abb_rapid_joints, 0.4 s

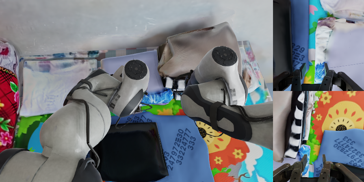R joints 5 13 9 -119 1 143 94, 613 -146 201, 17 7 -98, -97 -16 -18, 42. L joints -11 30 -11 -107 20 148 -131, 653 69 123, 25 2 -97, 96 9 25, 52. Camera 120 83 1106, 51 -2 -86, -5 -100 0
T_ROB_R: MoveAbsJ [4.9,13.0,9.5,-119.1,0.7,142.9,93.7], vmax, fine, tool0;
T_ROB_R: g_MoveTo 42.3;
T_ROB_L: MoveAbsJ [-10.7,30.1,-11.1,-106.7,20.1,148.2,-130.6], vmax, fine, tool0;
T_ROB_L: g_MoveTo 51.7;

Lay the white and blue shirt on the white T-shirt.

T_ROB_R: MoveAbsJ [4.1,13.0,5.7,-117.8,-1.9,144.3,98.3], vmax, fine, tool0;
T_ROB_R: g_MoveTo 47.2;
T_ROB_L: MoveAbsJ [-11.3,36.7,-10.2,-100.0,20.8,147.3,-130.0], vmax, fine, tool0;
T_ROB_L: g_MoveTo 52.2;
